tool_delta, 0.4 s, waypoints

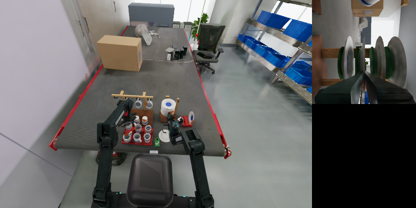R 132 791 651, -9 0 100, 0 -100 0, 4. L -192 830 566, -6 100 8, -69 2 -73, 56. Camera 930, 2 72 69, 100 -3 0

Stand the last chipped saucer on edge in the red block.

R500500500500500501496 L499499482501499500484
